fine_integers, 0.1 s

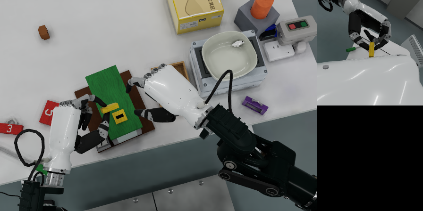R 412 -25 322, 6 89 -45, 88 16 44, 38, tips -27 119 161, -32 179 178, -33 125 126, -53 131 115, -72 137 105. L 416 33 305, 24 -95 -19, 88 13 45, 10, tips 30 124 193, 31 171 203, 39 130 153, 60 135 147, 81 139 140. Camera 155 -14 1118, 28 -7 -96, -25 -97 0
41220,-2451,32155,-12374,-19628,-12616,3820,-2723,11901,16083,-3163,17874,17750,-3346,12536,12575,-5280,13084,11493,-7245,13688,10527,41560,3292,30472,14154,11215,-6153,958,2953,12357,19314,3131,17144,20302,3850,13006,15280,6018,13530,14678,8142,13927,14032

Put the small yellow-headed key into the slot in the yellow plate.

41227,-2462,32148,-12362,-19632,-12619,3619,-2723,11898,16084,-3162,17876,17750,-3346,12536,12575,-5280,13084,11493,-7245,13688,10526,41440,2730,30403,13735,11090,-6295,0,2951,12353,19315,3131,17138,20301,3850,13006,15280,6018,13530,14678,8142,13927,14032
